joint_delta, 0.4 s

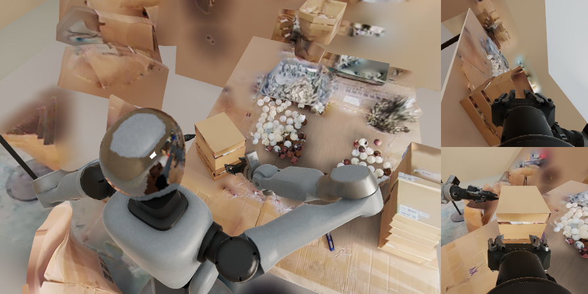R joints -141 -59 72 113 97 3 12, 459 58 191, 39 69 -61, 87 -50 0, 71. L joints 96 -39 -35 -97 -103 17 31, 486 289 195, 82 -57 -4, -22 -38 90, 24. Camera -228 -316 1273, 53 33 -78, 53 -85 0

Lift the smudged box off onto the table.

R504495506493508493495499 L476542497538580473544488
